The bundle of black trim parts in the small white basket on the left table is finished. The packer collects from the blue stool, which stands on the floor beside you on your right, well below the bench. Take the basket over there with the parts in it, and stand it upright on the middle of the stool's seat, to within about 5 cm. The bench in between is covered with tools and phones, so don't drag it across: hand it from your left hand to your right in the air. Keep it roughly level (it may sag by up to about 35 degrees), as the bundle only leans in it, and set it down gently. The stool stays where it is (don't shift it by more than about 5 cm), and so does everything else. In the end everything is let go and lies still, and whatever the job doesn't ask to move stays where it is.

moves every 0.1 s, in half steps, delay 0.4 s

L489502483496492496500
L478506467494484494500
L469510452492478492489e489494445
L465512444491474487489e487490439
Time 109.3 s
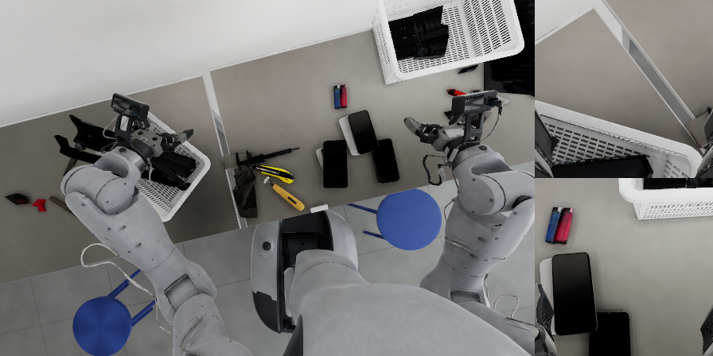C588 R604643294489557581599499515121e614639172 L431642293529561573593499463121e447626180

L459512440487474489486
L461510440489474489492
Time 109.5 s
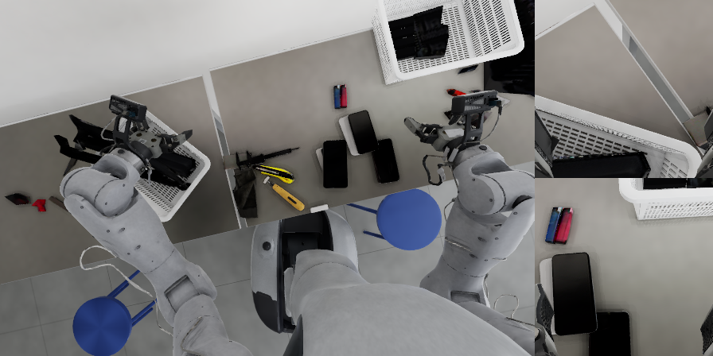C588 R604643294489557581599499515121e614639172 L429642290527562574595496469121e447626177

L463510442491474489489
L461512442489472489492e497488448
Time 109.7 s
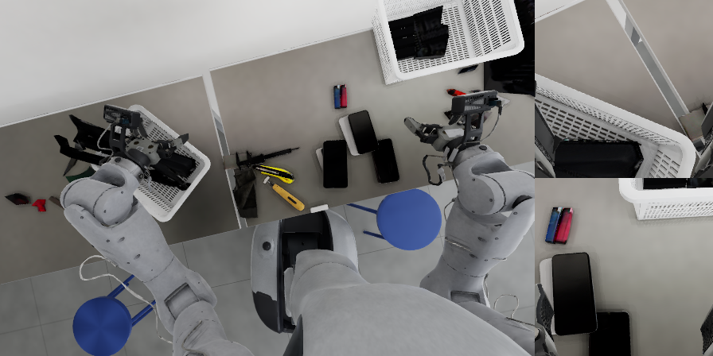C588 R604643294489557581599499515121e614639172 L425643285523563574597490478111e446626172

L461510442489472489488e491482445
L461512440488476491492
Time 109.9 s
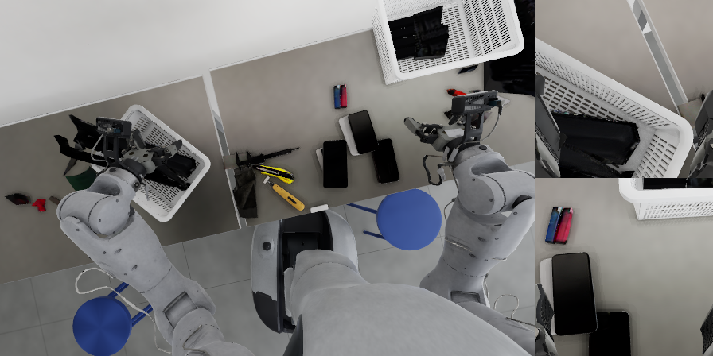C588 R604643294489557581599499515121e614639172 L421644279518566573598486488104e447626168

L461510440489474489489
L461510442491472487492
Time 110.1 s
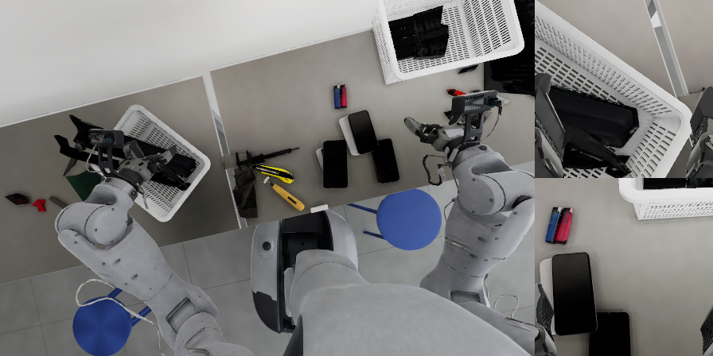C588 R604643294489557581599499515121e614639172 L417645274514567573598480499097e447625163

L463508442491474487489e493476452
L463510442489474487492e485468447
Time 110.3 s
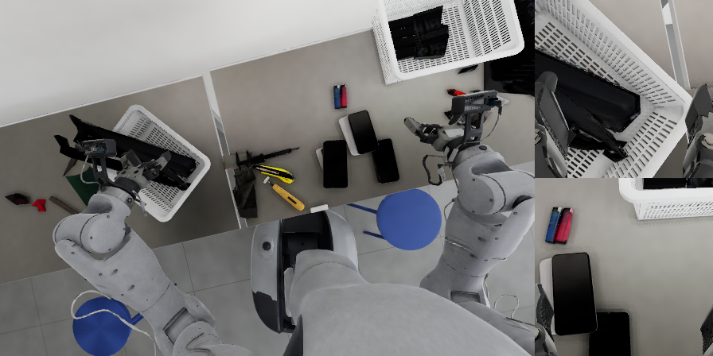C588 R604643294489557581599499515121e614639172 L413647268510570571597478509090e447624159

L459512438486474491489
L461510440488474491492
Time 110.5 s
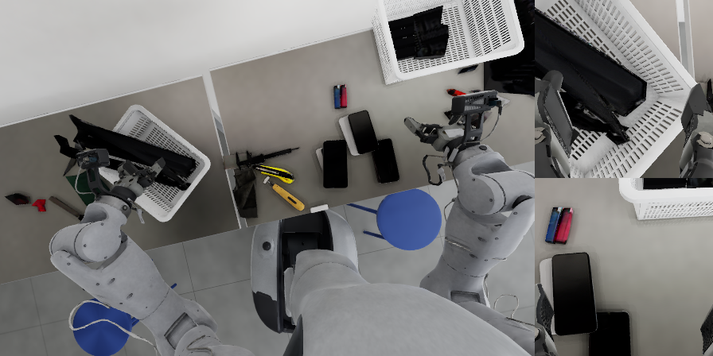C588 R604643294489557581599499515121e614639172 L409647262506572569594474520083e448623155

L463510442491474489489e494476462
L463510442491472487492e488468459
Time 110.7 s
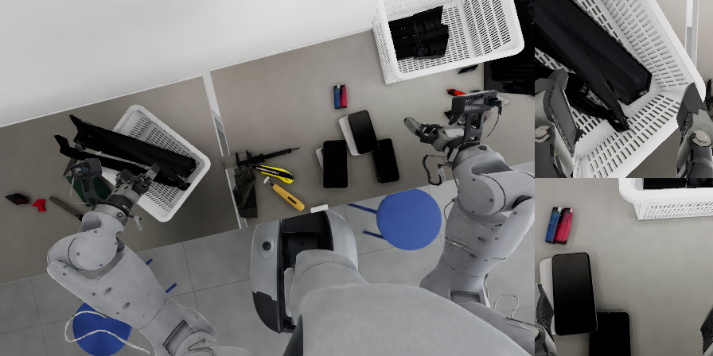C588 R604643294489557581599499515121e614639172 L405648256503574567590469530076e447621151

L459512438487474489489
L461510442489476489492
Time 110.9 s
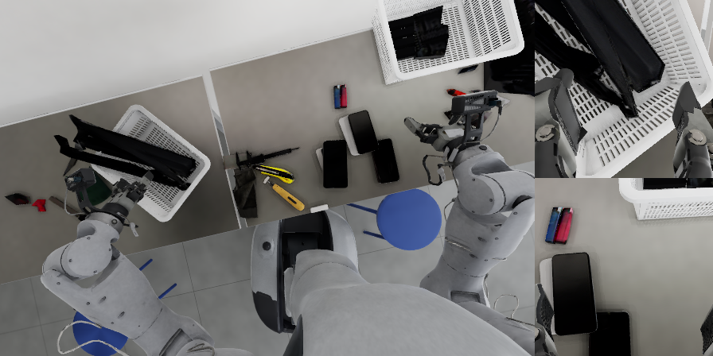C588 R604643294489557581599499515121e614639172 L401650250499577563586468540070e447619148

L476504467494484494500
L480504471494486496492e484468471
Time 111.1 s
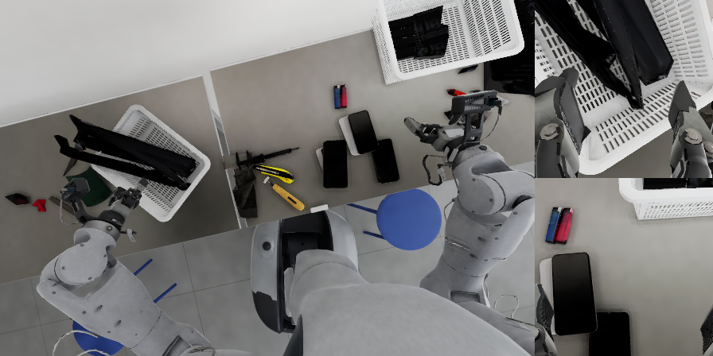C588 R604643294489557581599499515121e614639172 L398650244497579561580465549063e447617145

L480506467492484494493e480460467
L478508463490488495500
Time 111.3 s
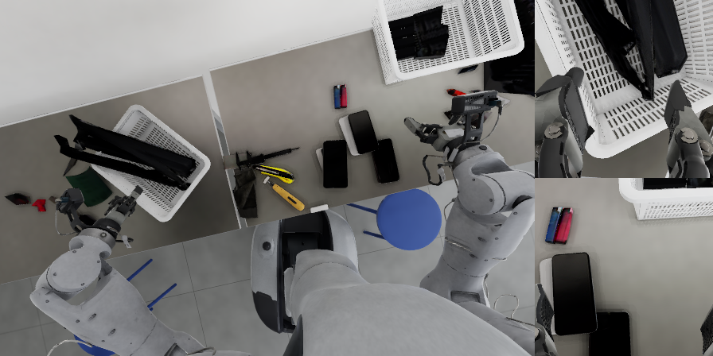C588 R604643294489557581599499515121e614639172 L394651238495582557573464558056e446616143

L481506473494490496500
L485504479496490496495
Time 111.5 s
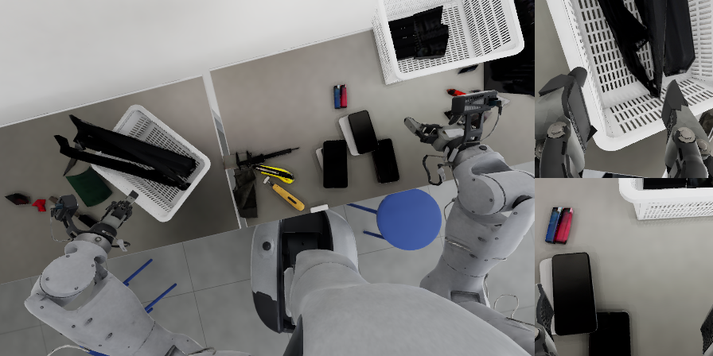C588 R604643294489557581599499515121e614639172 L392651236494582557569463562053e445613140

L489502483498492498495e489474481
L491502485498494498500e485468479
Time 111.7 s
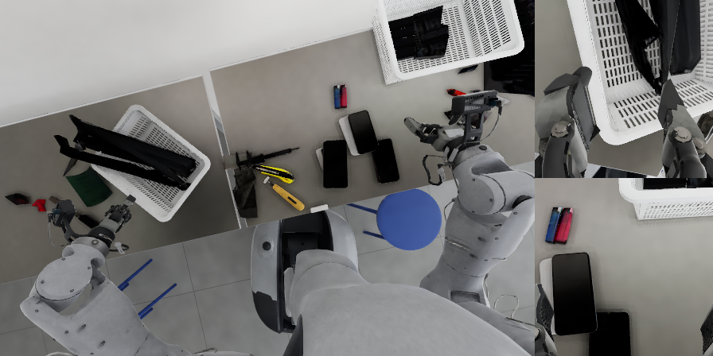C588 R604643294489557581599499515121e614639172 L390652233493584553566464566049e444611138

L491506481494496498500
L491504485496494498500
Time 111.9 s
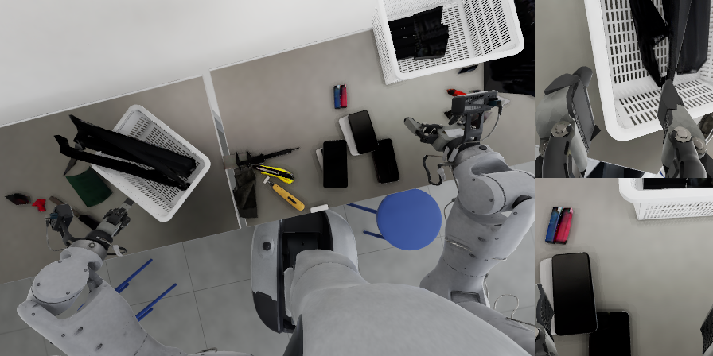C588 R604643294489557581599499515121e614639172 L389653231492585552563464569047e443610137

L491502485496494498500
L493502490e491480489
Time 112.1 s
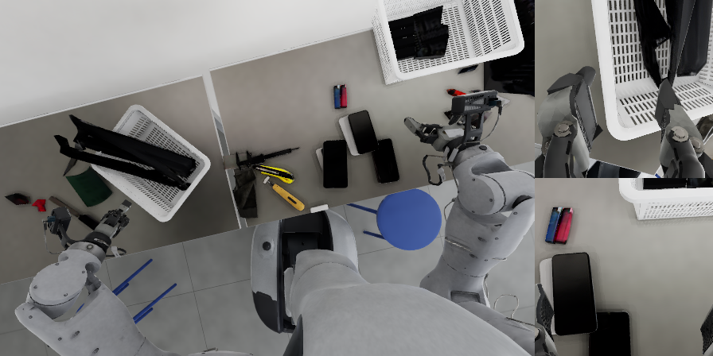C588 R604643294489557581599499515121e614639172 L388653229492585552561463570044e443608136

L496500494e491482489
L498502494
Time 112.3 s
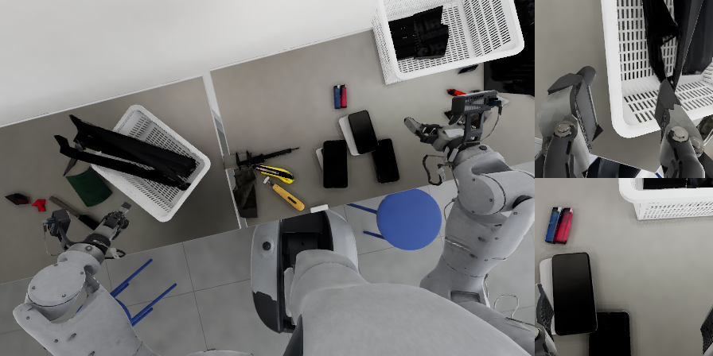C588 R604643294489557581599499515121e614639172 L387653228491586550559464572044e442606135

hold
hold
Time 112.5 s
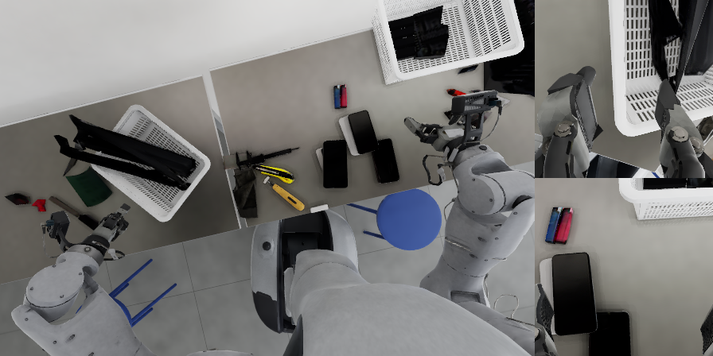C588 R604643294489557581599499515121e614639172 L386653227491586550558463573044e441605134

hold
L495518510
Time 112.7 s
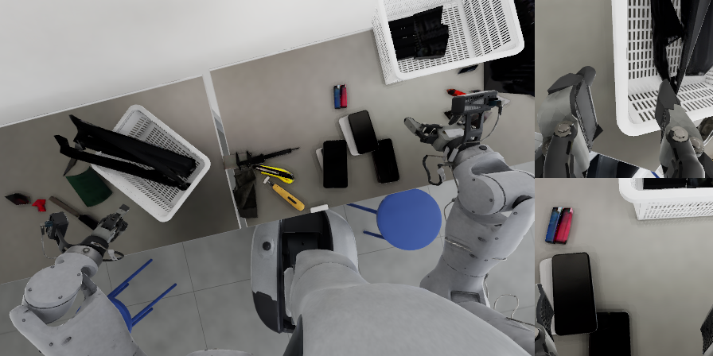C588 R604643294489557581599499515121e614639172 L386653227491586549558464573044e441604134

L493534522
L490548534
L490554538
L492558538
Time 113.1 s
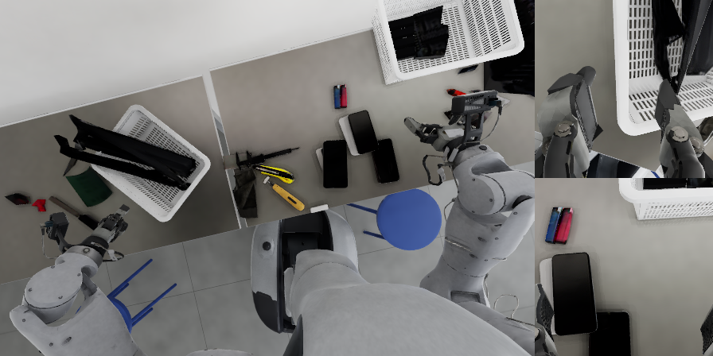C588 R604643294489557581599499515121e614639172 L386655227491587549558464573044e440604135

L494558538
L494558538
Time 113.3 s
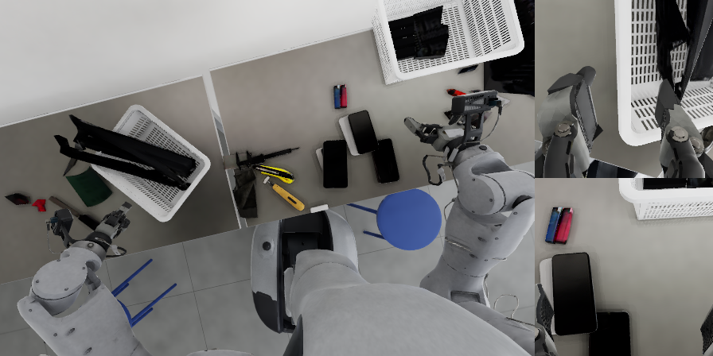C588 R604643294489557581599499515121e614639172 L384659230491587549558465573044e439605137

L494558538
L496548532
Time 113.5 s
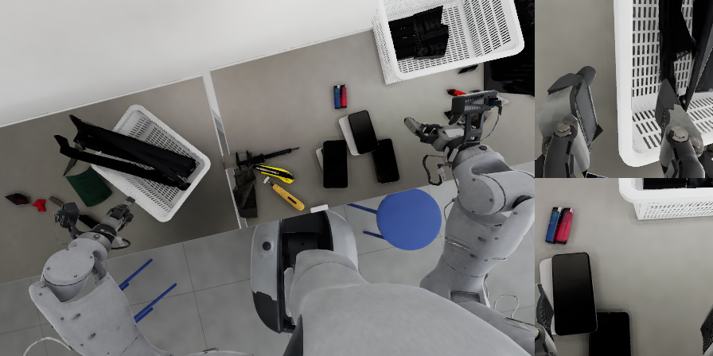C588 R604643294489557581599499515121e614639172 L383665233491587549558465573044e438607140

L499538526
L497530522
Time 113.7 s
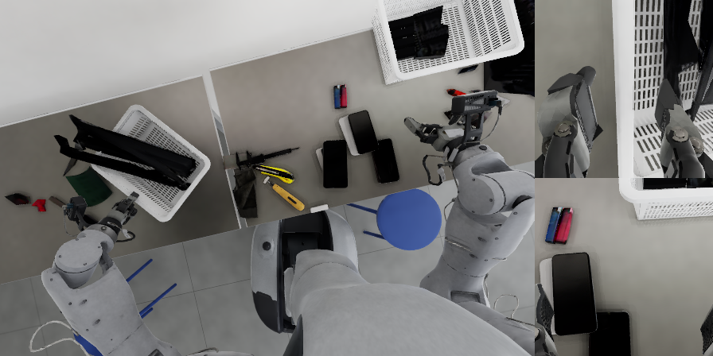C588 R604643294489557581599499515121e614639172 L383672237491587549558464573044e437609144

L497526520
L497512514502498500460
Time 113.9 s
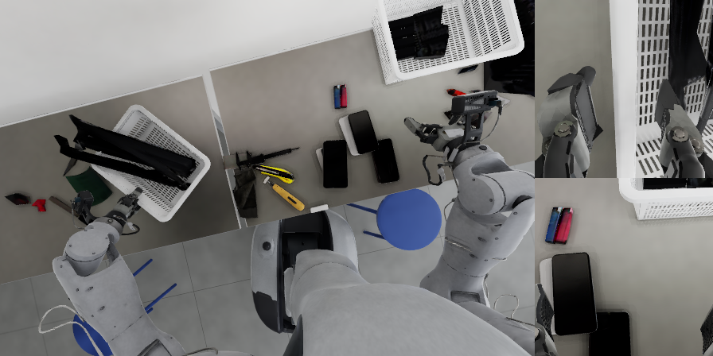C588 R604643294489557581599499515121e614639172 L382677240491587549558464573044e436610147

L500502508502498500460
L500500504500500500470
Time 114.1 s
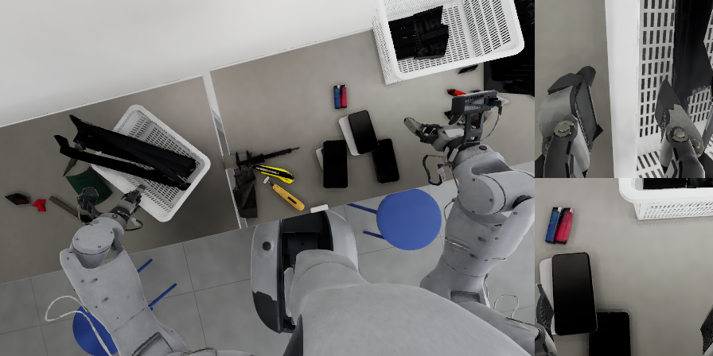C588 R604643294489557581599499515121e614639172 L382680242491587549558464573044e436612149

L500500502500500500491
L500498502500500500493
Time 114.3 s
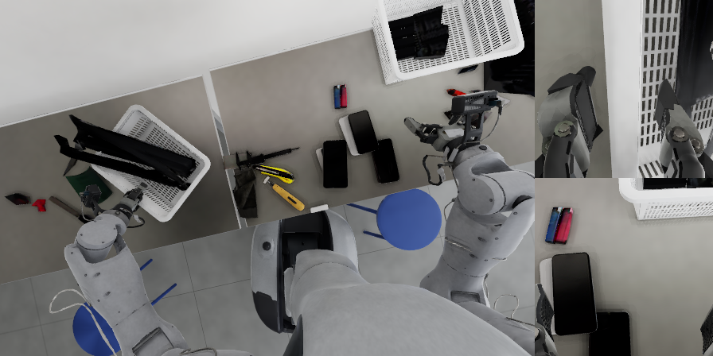C588 R604643294489557581599499515121e614639172 L382682243491587549558464573030e436612151

L500498502500500500493
L500500502500500500493
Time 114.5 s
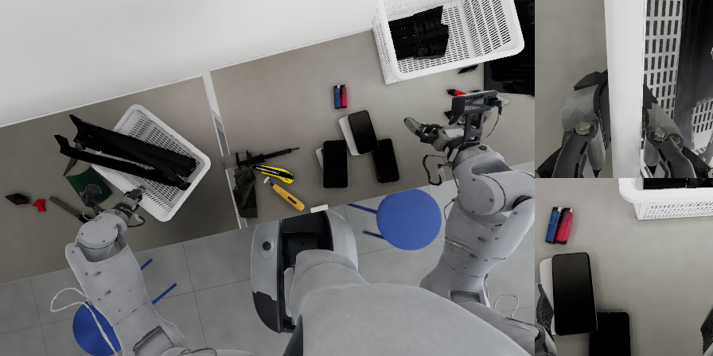C588 R604643294489557581599499515121e614639172 L382682243491587549557464574009e436612151

L504482502
L506464502
